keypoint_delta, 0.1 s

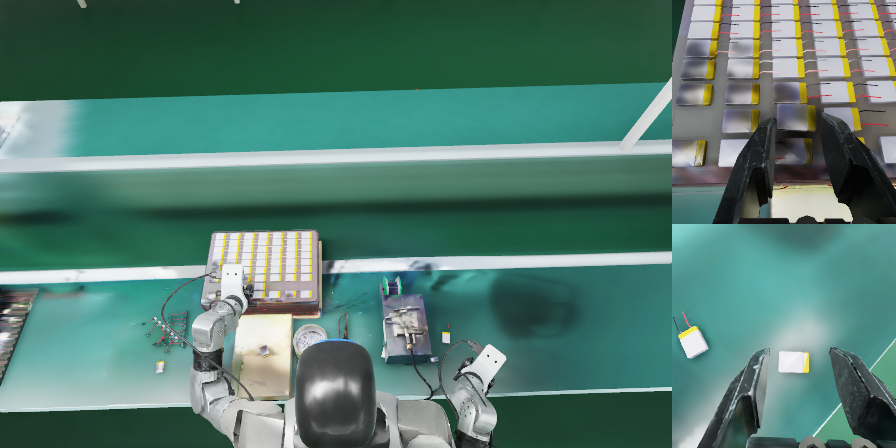R 341 1022 267, 48 71 51, 73 0 -69, 43. L -255 952 454, 1 67 74, 100 0 0, 28. Camera 1066, -1 83 56, 100 2 0

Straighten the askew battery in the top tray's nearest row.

R500500500496500503503500497 L498500499489498502510498501
